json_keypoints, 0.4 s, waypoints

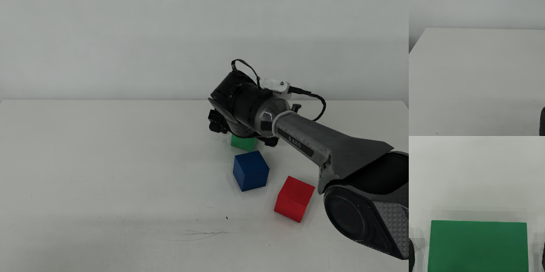R 548 -77 23, 49 -24 -84, -40 -92 3, 89. L 178 309 154, 96 8 -26, 8 -100 -1, 89. Camera 14 30 525, 72 -2 -69, -1 -100 2
{"right": {"points": [489.1, -48.7, 123.6, 569.8, -27.7, 21.6, 526.7, -127.3, 24.8]}, "left": {"points": [62.3, 300.0, 185.6, 182.1, 255.3, 153.6, 173.6, 363.6, 155.0]}}

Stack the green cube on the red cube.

{"right": {"points": [489.2, -49.0, 123.5, 569.1, -29.3, 21.7, 527.6, -125.3, 24.3]}}
